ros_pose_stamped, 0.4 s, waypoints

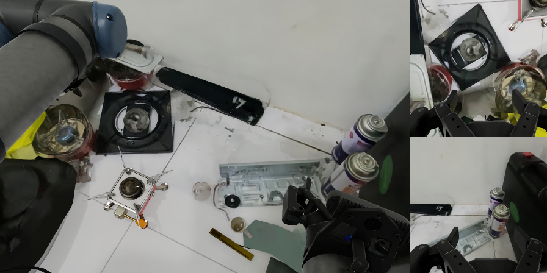R 373 -128 301, 83 -1 -55, 0 -100 1, 87. L 458 451 200, 0 0 -100, -100 9 0, 87. Camera 149 -7 766, 44 21 -87, 42 -91 -1
right_pose: {position: {x: 0.3725, y: -0.1281, z: 0.3006}, orientation: {x: 0.881, y: 0.000, z: 0.474, w: 0.004}}
right_gripper: {position: 0.0870}
left_pose: {position: {x: 0.4580, y: 0.4513, z: 0.2003}, orientation: {x: 0.675, y: -0.738, z: 0.001, w: 0.001}}
left_gripper: {position: 0.0871}

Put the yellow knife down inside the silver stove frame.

right_gripper: {position: 0.0876}
left_pose: {position: {x: 0.4498, y: 0.4720, z: 0.2201}, orientation: {x: 0.675, y: -0.738, z: 0.001, w: 0.001}}
left_gripper: {position: 0.0876}
